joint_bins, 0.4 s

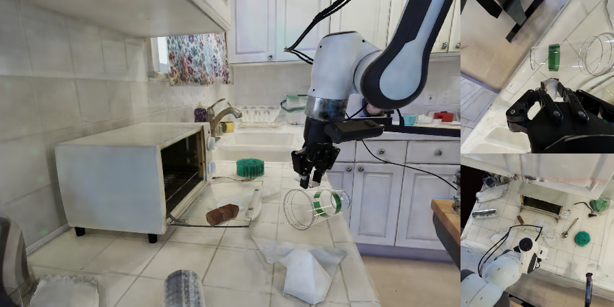R joints -7 7 -6 -153 -22 169 52, 445 -90 67, 14 -12 -98, 68 73 0, 38. Camera 420 588 301, 32 -92 -23, -95 -32 -3

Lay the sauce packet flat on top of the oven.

127 108 141 142 153 102 84 0
